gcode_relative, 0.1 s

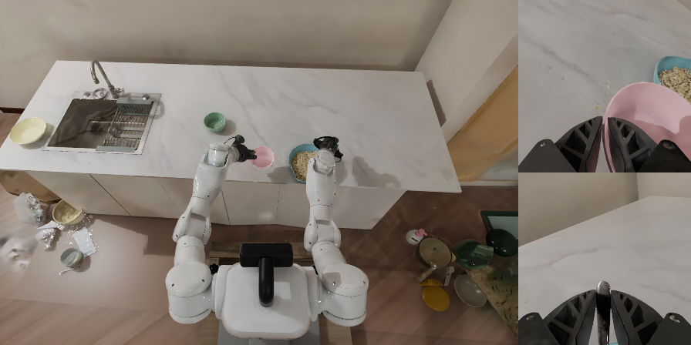R 739 -311 118, 86 -33 -39, -45 -86 -24, 11. L 665 64 113, 55 -52 -66, -47 -84 27, 5. Camera -124 6 1239, 52 2 -86, 1 -100 -1

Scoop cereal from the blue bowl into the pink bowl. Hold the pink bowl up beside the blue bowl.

T1 G91 G1 X0.2 Y0.4 Z0.9 A-0.3 B-0.3 C0.1 S0.0
T2 G91 G1 X1.0 Y-1.1 Z-0.1 A0.2 B0.1 C-0.2 S0.0
